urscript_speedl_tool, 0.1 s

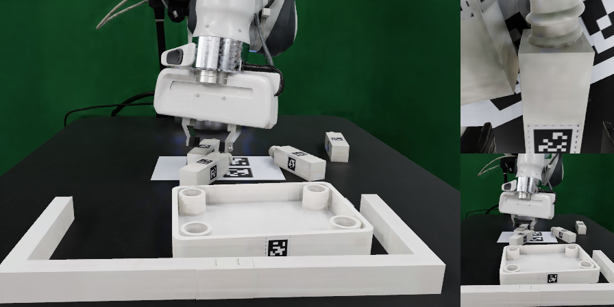R -30 177 661, -11 98 -18, 89 1 -45, 44. Camera 232, 0 28 96, 100 -1 0

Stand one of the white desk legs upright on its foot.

speedl(in_tool([0.000, 0.001, 0.056, 0.00, 0.00, 0.00]), a=5)
rq_move(115)
